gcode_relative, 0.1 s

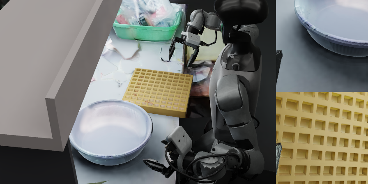R 200 -191 150, 22 54 -81, 91 19 38, 69. L 163 284 159, 89 -35 -28, -36 -93 2, 82. Camera -7 999 917, 23 -76 -60, -96 -29 0

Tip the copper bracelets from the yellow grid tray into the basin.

T1 G91 G1 X3.9 Y8.3 Z-3.3 A-3.4 B-0.9 C7.0 S67.5
